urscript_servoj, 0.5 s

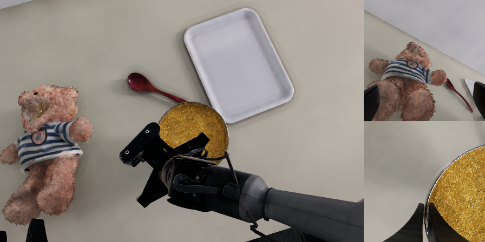R joints 56 100 -64 -13 44 34, 231 -7 108, 25 11 -96, 50 -86 3, 3. L joints 3 -2 1 -35 23 1, 177 260 192, 95 -17 -25, 0 -83 56, 99. Camera 153 -9 798, 22 -7 -97, -27 -96 1
servoj([0.9821, 1.7382, -1.1087, -0.2211, 0.7688, 0.5915]) # right
rq_move(247) # right
servoj([0.0606, -0.0310, 0.0234, -0.6091, 0.3945, 0.0174]) # left
rq_move(0) # left

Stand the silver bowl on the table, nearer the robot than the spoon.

servoj([1.2232, 1.8221, -1.1282, -0.2987, 0.8026, 0.8841]) # right
rq_move(255) # right
